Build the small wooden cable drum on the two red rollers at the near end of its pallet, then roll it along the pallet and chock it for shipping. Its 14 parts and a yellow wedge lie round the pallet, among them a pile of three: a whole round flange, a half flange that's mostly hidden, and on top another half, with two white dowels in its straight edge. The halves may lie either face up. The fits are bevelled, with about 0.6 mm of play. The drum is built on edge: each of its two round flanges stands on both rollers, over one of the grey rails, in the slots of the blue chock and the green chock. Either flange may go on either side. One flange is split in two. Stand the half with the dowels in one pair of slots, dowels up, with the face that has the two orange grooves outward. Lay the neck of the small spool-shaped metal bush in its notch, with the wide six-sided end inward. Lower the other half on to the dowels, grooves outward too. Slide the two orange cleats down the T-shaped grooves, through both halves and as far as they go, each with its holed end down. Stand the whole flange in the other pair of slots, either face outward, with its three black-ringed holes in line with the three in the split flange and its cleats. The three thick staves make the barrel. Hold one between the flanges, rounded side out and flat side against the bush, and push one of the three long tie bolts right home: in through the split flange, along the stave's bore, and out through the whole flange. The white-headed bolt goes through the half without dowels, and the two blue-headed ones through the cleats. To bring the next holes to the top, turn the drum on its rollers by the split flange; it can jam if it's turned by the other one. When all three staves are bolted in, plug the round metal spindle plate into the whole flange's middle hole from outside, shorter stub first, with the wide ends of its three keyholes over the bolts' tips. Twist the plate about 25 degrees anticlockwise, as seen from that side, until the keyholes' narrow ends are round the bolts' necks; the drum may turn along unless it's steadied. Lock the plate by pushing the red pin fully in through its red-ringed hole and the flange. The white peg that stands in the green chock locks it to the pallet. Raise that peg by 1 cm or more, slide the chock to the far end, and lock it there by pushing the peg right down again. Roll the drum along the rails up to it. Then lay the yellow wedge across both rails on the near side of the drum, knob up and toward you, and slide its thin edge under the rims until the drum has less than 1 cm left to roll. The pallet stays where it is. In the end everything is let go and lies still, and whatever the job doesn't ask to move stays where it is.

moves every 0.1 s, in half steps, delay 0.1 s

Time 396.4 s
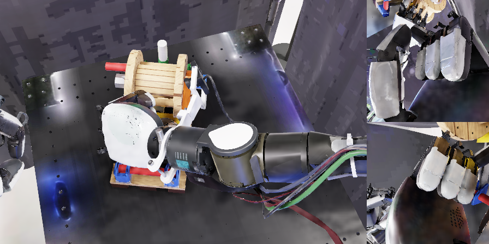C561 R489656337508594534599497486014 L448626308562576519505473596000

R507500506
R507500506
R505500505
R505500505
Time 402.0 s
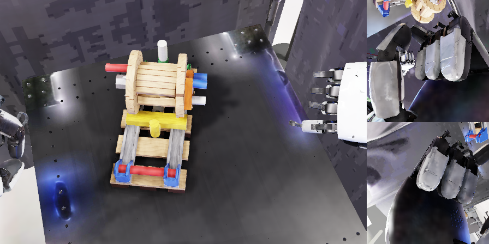C561 R553631321475597493596524485028 L448626308562576519505473596000

hold
hold
hold
hold
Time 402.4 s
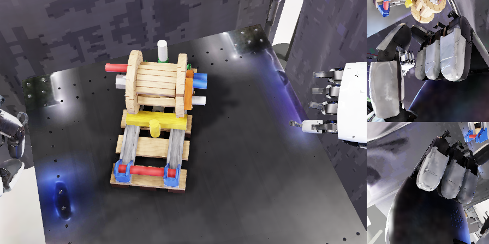C561 R553631321475597493596523485028 L448626308562576519505473596000

hold
hold
hold
hold
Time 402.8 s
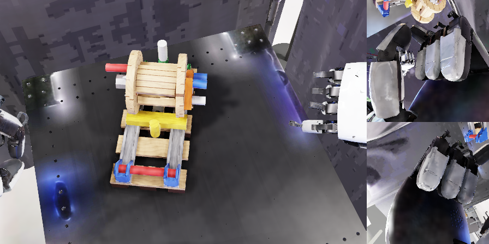C561 R553631321475597493596523485028 L448626308562576519505473596000

done
